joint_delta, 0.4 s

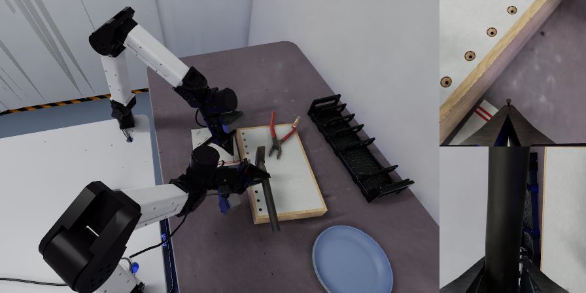R joints 41 96 40 40 47 105, 394 -115 150, 97 -10 -20, -20 9 -98, 21. L joints -33 100 63 -18 15 21, 342 30 74, 32 -52 -79, -85 -53 1, 0. Camera 209 -374 719, 13 55 -82, 97 -23 0

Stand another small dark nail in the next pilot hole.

R500500500500500500479 L499524385854564441499
